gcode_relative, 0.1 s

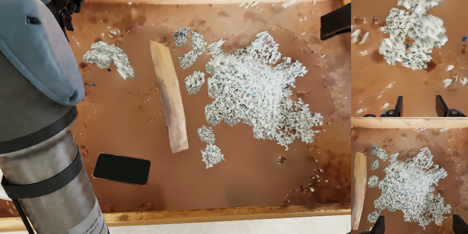R 380 -307 433, 49 0 -87, 1 -100 1, 88. L 708 270 109, 0 0 -100, -98 21 0, 46. Camera 67 6 767, 46 -6 -89, -7 -100 3

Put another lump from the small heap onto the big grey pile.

T1 G91 G1 X0.0 Y0.0 Z0.0 A0.0 B0.0 C0.0 S87.6
T2 G91 G1 X-0.8 Y-4.3 Z-12.4 A0.0 B0.0 C0.0 S60.5
